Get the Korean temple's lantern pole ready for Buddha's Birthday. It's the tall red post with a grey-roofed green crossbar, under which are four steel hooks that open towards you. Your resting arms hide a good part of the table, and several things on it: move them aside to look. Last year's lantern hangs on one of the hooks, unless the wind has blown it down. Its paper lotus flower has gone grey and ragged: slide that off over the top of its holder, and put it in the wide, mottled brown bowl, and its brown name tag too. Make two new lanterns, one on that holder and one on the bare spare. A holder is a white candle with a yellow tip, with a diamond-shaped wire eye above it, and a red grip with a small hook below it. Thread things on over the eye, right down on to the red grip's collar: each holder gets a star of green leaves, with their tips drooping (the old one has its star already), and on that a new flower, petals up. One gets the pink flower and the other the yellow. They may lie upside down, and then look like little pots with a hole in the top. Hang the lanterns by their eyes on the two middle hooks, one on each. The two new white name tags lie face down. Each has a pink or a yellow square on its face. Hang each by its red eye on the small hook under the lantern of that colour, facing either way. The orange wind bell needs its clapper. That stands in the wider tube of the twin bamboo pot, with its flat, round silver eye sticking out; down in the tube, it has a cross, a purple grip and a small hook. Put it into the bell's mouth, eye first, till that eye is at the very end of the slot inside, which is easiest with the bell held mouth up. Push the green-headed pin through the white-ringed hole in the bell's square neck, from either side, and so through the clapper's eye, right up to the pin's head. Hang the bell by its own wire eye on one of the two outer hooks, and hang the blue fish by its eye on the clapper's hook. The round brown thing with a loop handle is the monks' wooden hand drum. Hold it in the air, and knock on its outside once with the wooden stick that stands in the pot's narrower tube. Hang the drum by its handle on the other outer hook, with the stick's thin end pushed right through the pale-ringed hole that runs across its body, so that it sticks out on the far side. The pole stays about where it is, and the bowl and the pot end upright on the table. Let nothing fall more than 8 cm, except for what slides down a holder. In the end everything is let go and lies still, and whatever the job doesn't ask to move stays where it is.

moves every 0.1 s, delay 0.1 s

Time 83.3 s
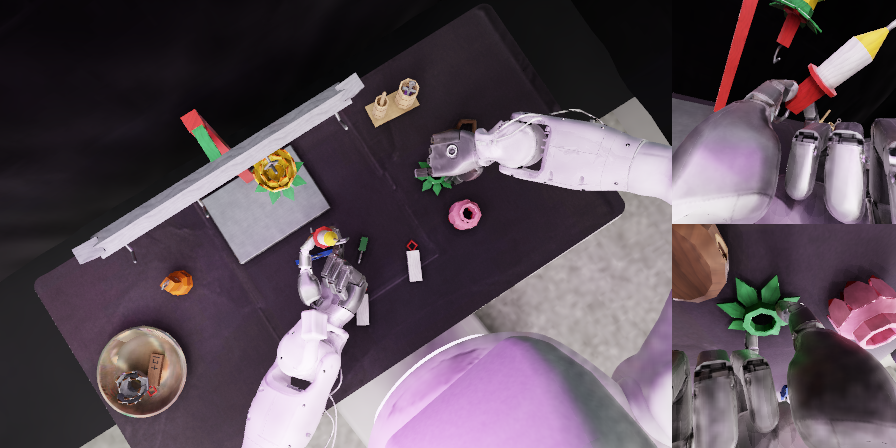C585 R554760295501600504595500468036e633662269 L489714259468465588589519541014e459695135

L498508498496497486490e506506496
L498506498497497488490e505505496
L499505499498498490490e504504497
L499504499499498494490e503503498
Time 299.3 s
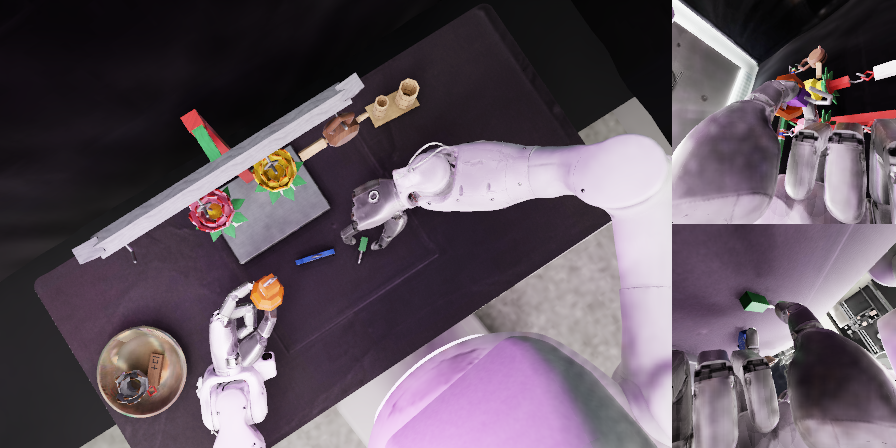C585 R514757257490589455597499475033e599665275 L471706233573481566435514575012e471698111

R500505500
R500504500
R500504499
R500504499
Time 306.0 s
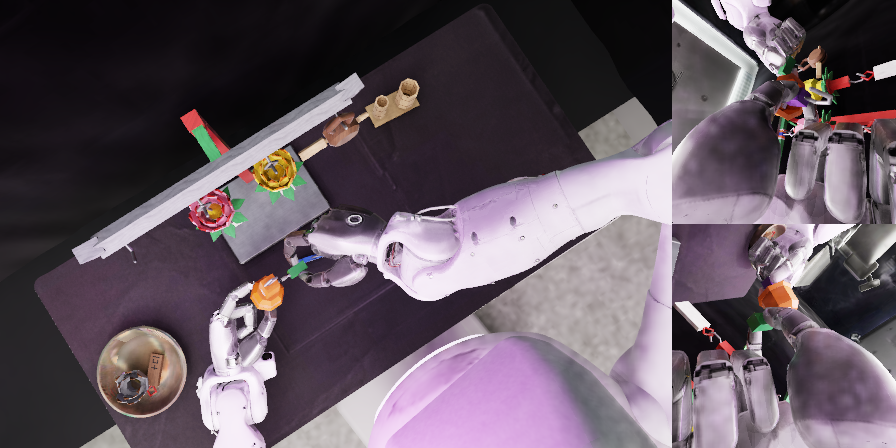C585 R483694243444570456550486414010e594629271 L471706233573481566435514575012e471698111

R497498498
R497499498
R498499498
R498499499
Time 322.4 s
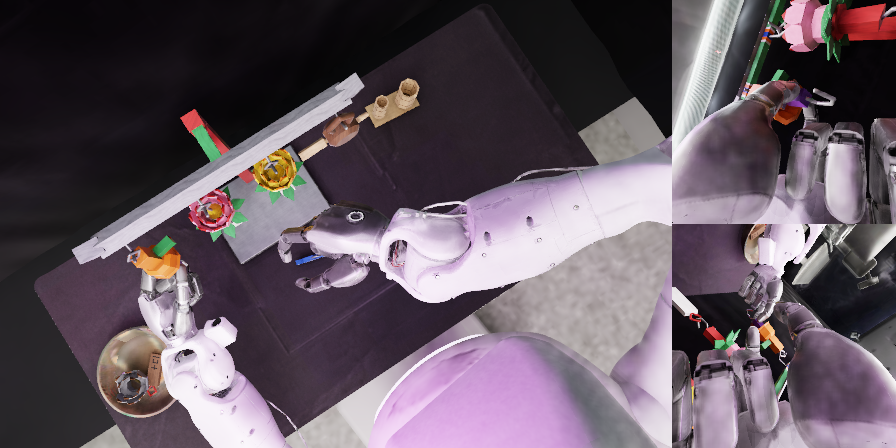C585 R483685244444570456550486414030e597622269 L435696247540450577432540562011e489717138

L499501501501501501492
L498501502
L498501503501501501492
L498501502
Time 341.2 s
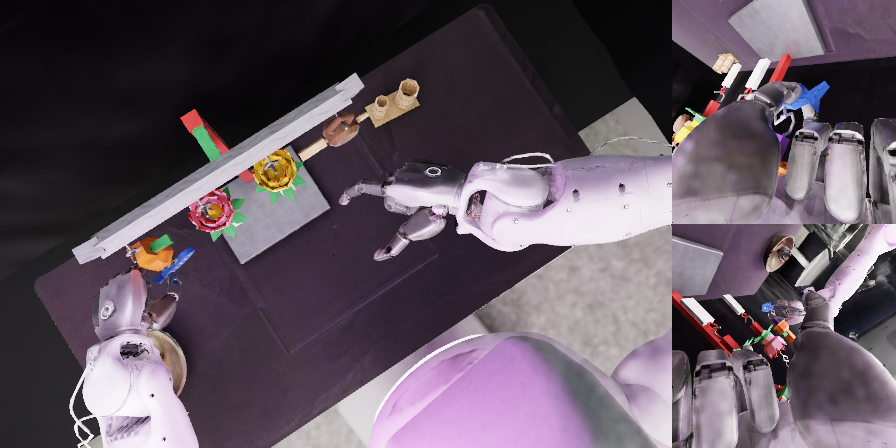C585 R511692260443570456551487415088e628629266 L426714243526589538423495564007e454688131

L498502503
L498501503
L498501503
L499501502
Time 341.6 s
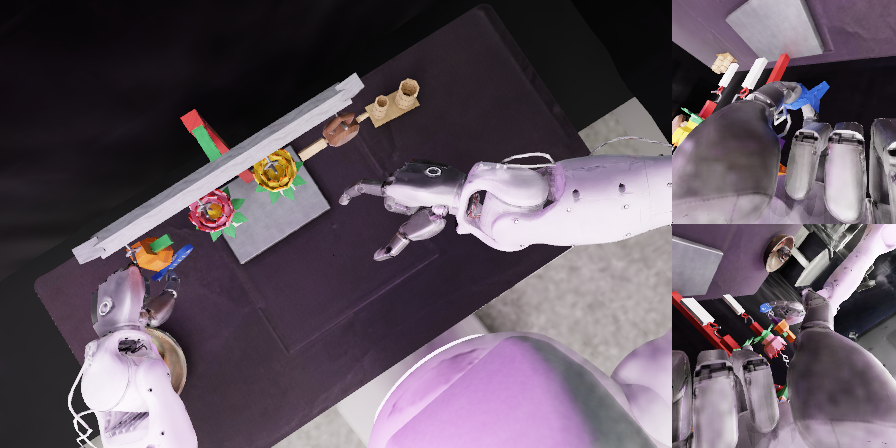C585 R511692260443570456551487415088e628629266 L425715244526589538423495564007e454688132

L499501502
L499501503
L499501503
L498501503
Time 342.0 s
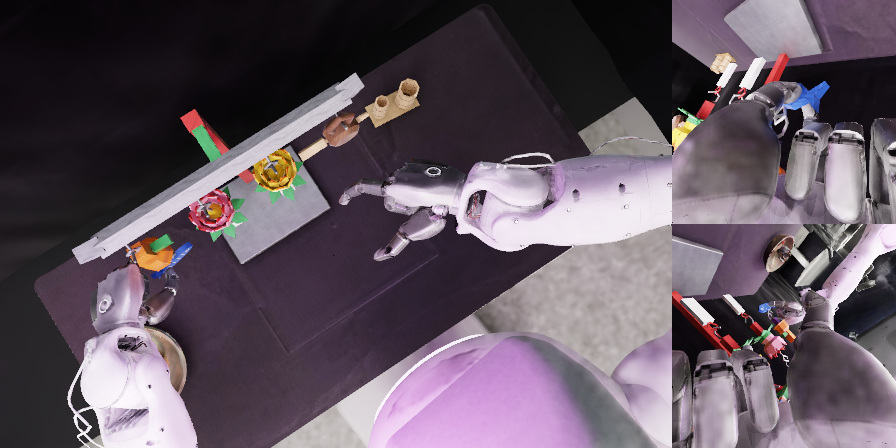C585 R511692260443570456551487415088e628629266 L424716245526589538423495564007e454689133

L498501503
L499502502
L499502502
L499502502
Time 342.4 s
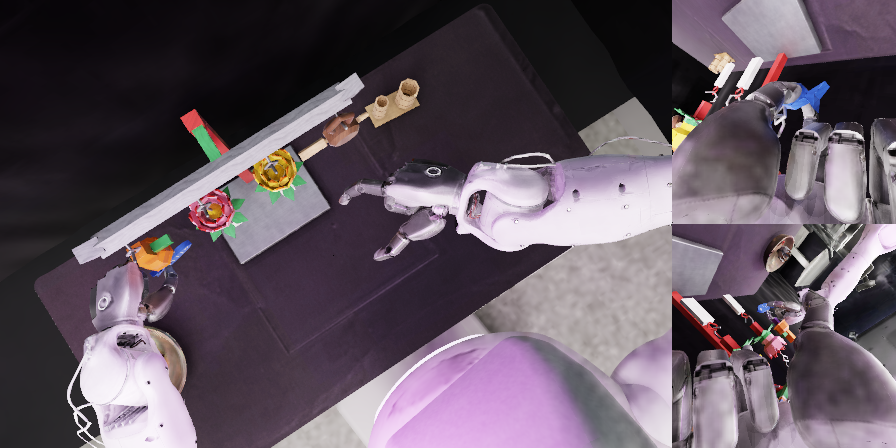C585 R511692260443570456551487415088e628629266 L424717246526589538423495564007e454689134

L499502502
hold
hold
hold
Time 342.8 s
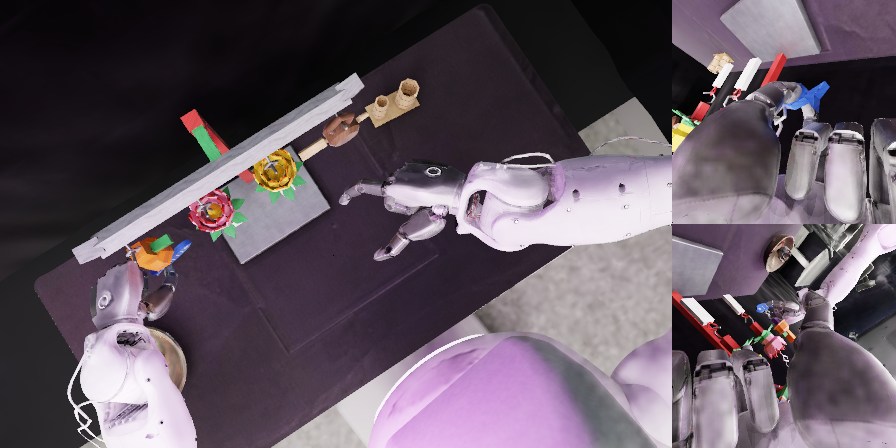C585 R511692260443570456551487415088e628629266 L423717246526589538423495564007e454689135

hold
L500500500500500500528
L500500500500500500528
L500500500500500500516
hold
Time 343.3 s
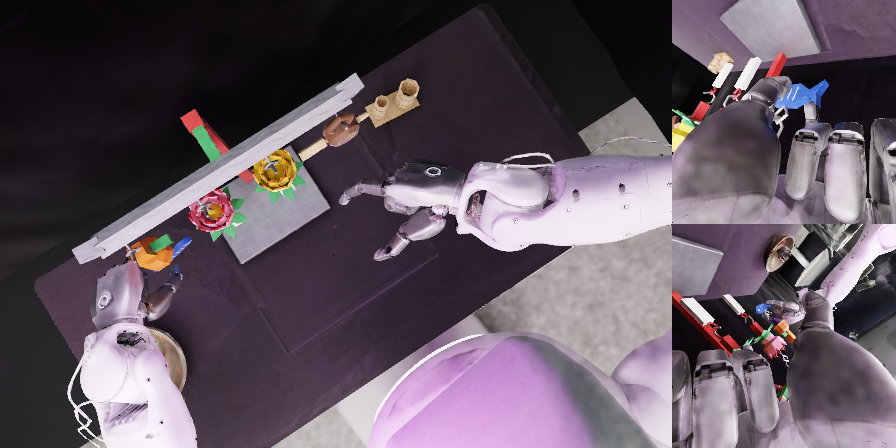C585 R511692260443570456551487415088e628629266 L423717246526589538423495564029e454689135

hold
hold
hold
hold
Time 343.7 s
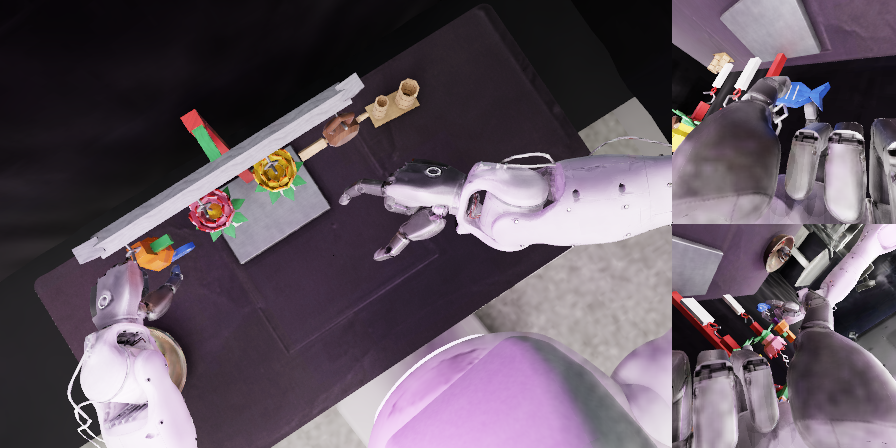C585 R511692260443570456551487415088e628629266 L423717246526589538423495564029e454689135

hold
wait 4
L497490496
L494480492
L493477484500499500540
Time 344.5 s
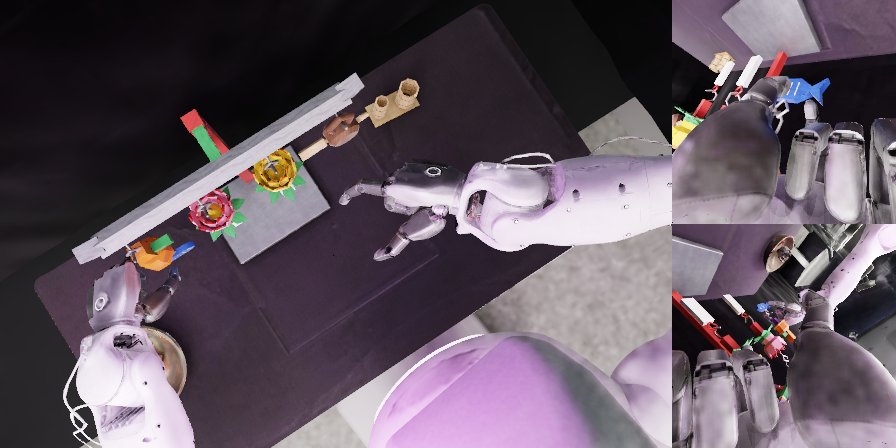C585 R511692260443570456551487415088e628629266 L422713244526589538423495564029e454687133

L493478477500499500540
L496488481500500500537
L499497488500500500522
L500499490500500500509
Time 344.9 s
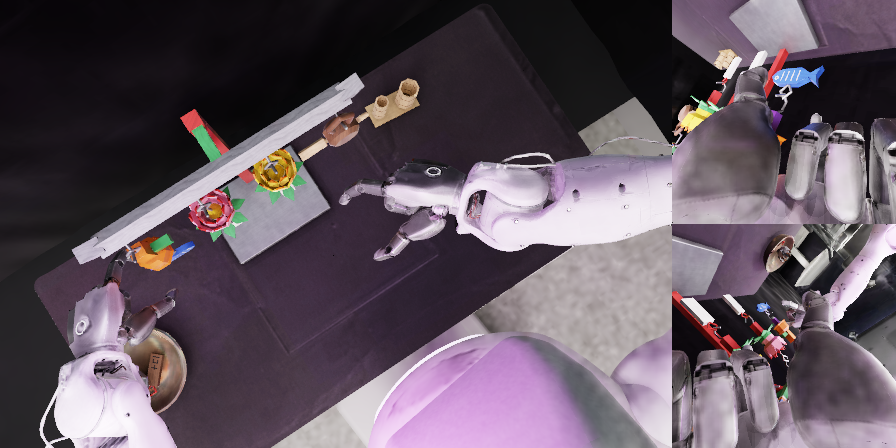C585 R511692260443570456551487415088e628629266 L420707237526589538423495563086e453684127

L499499491
L499499493
L500499493
L500499494
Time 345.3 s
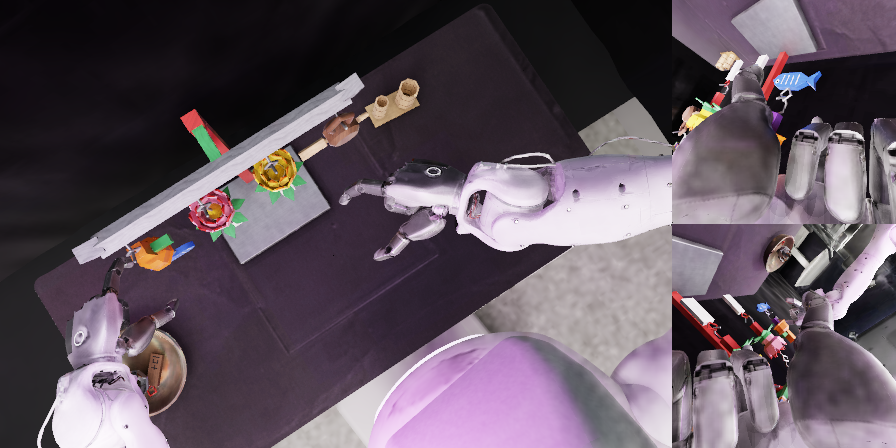C585 R511692260443570456551487415088e628629266 L420707233525589538423495563087e453683124

L500499495
L500499495
L500499495
L500499496
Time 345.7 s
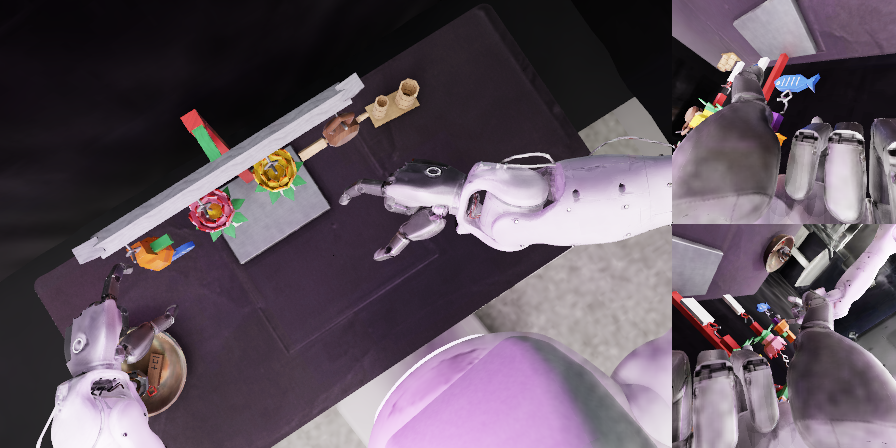C585 R511692260443570456551487415088e628629266 L420706231525589538423495563087e453682122

L500499497
L500500497
L500500496
L501499496
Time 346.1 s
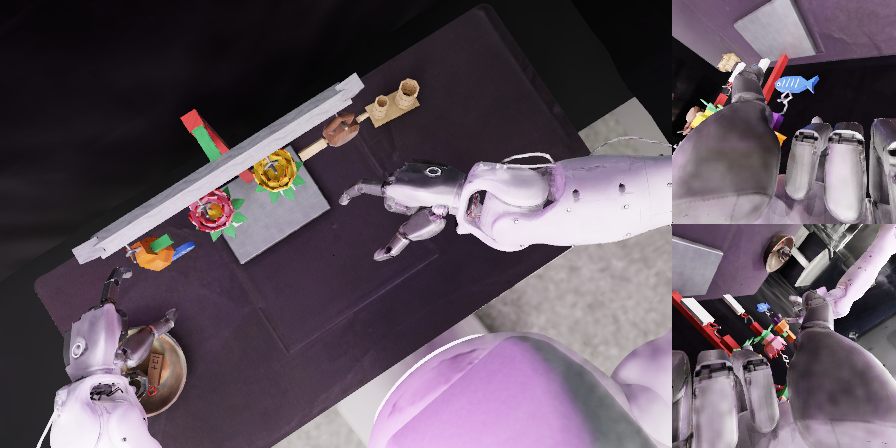C585 R511692260443570456551487415088e628629266 L420706230525589538423495563087e453681120

L500499497
L500500497
L500499496
L500499496
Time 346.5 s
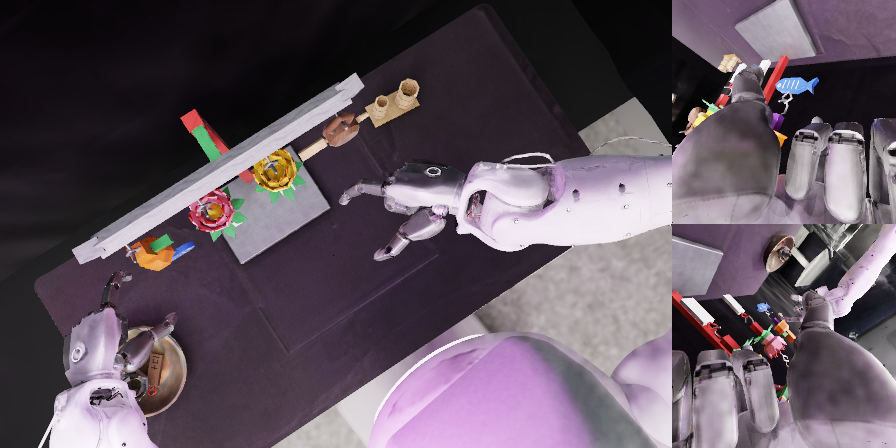C585 R511692260443570456551487415088e628629266 L420706228525589538423495563087e453680118

L500500497
L500500497
hold
hold
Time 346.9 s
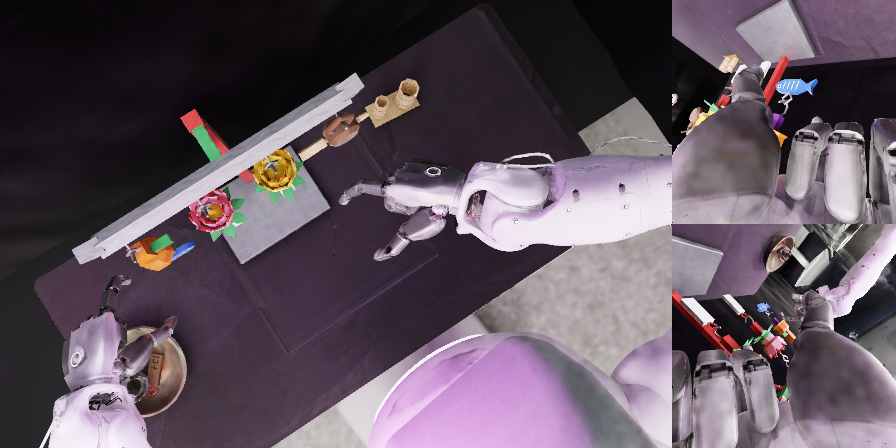C585 R511692260443570456551487415088e628629266 L420706227525589538423495563087e454679117

hold
hold
hold
hold
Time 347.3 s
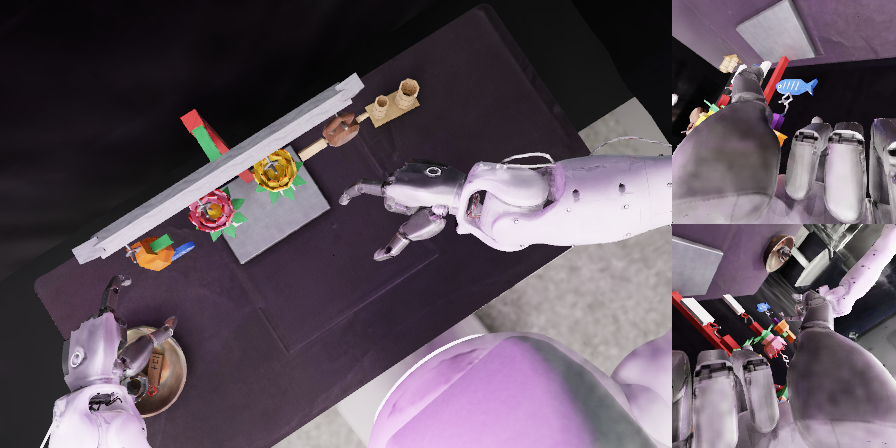C585 R511692260443570456551487415088e628629266 L420706227526589538423495563087e454679117

hold
hold
hold
hold
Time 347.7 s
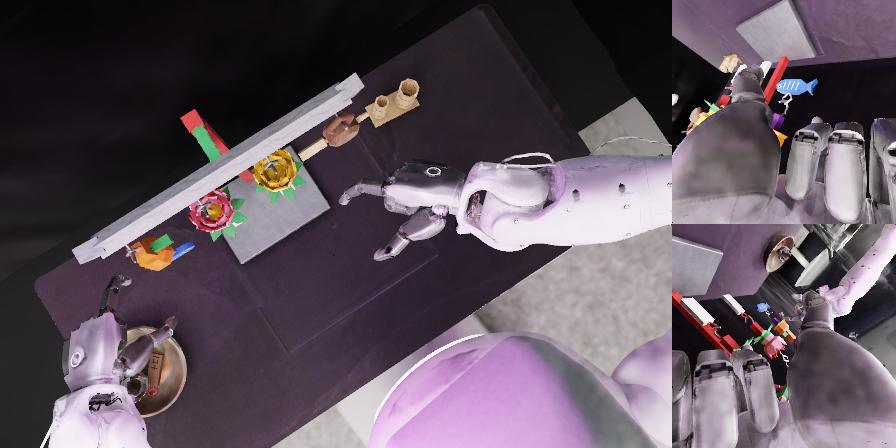C585 R511692260443570456551487415088e628629266 L420706227526589538423495563087e454679117

hold
hold
hold
hold
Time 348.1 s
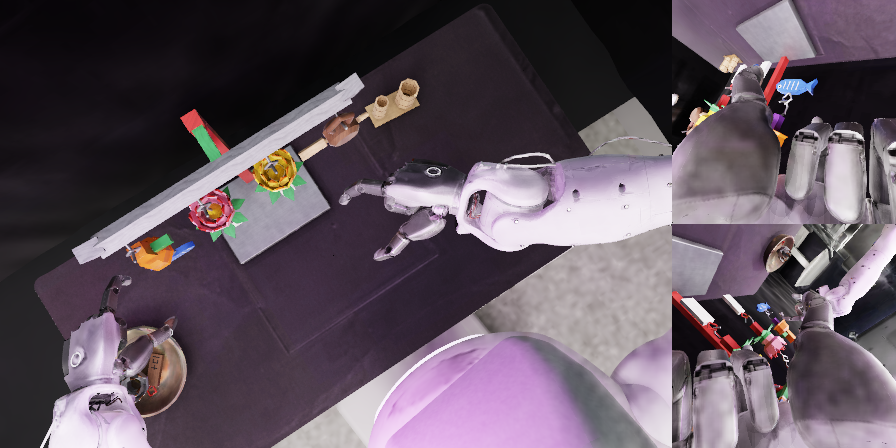C585 R511692260443570456551487415088e628629266 L420706227526589538423495563087e454679117

done
